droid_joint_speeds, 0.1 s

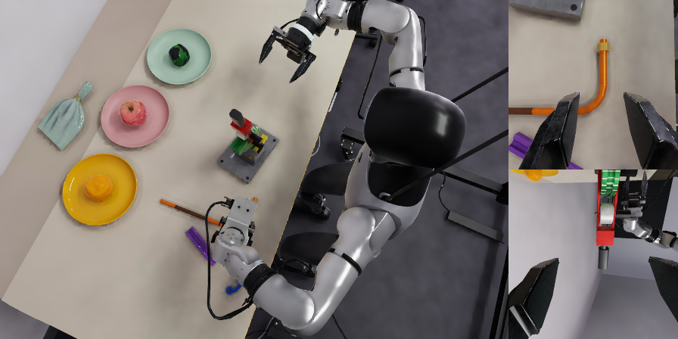R joints -83 -85 94 20 -82 21 -78, 297 -154 215, 19 96 -22, -98 19 -2, 80. L joints -66 92 -75 -9 -39 5 -56, 239 178 72, 5 -52 -85, -100 -4 -3, 38. Camera 153 304 972, 12 -27 -96, -91 -40 0

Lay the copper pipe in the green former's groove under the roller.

[0.00, 0.00, 0.00, 0.00, 0.00, 0.00, 0.00, 0.00, 0.01, 0.00, 0.00, 0.00, -0.02, 0.05, 0.00, 0.53]
